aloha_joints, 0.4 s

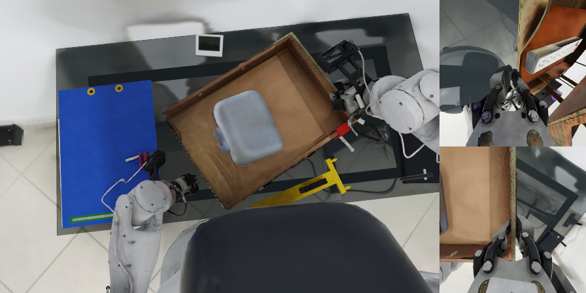R joints 49 -20 -44 -116 10 14 53, 436 -272 296, 41 21 -89, 46 -89 0, 9. L joints -81 86 101 -109 47 32 -66, 301 90 38, 26 -48 -84, 40 -74 55, 0. Camera 185 28 1056, 20 -2 -98, -11 -99 0
[-1.420, 1.501, 1.759, -1.898, 0.821, 0.550, -1.155, 0.00, 0.850, -0.351, -0.776, -2.029, 0.178, 0.242, 0.923, 0.08]

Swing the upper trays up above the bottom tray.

[-1.331, 1.378, 1.673, -2.114, 0.755, 0.621, -1.266, 0.00, 0.854, -0.368, -0.757, -2.115, 0.234, 0.467, 0.899, 0.00]
